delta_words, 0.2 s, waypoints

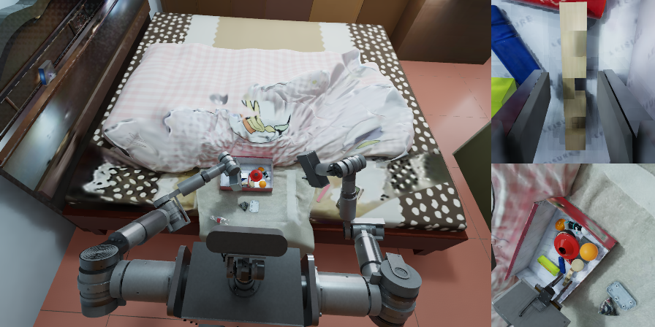R 270 991 639, -23 82 53, 45 57 -68, 80. L -4 1225 696, 24 96 12, 8 10 -99, 22. Camera 1263, 2 83 56, 100 -2 0

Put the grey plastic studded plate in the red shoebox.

R left 1 down 2 near 1 tipaway 0 open 1 L right 1 up 26 near 1 tipaway 0 open 2
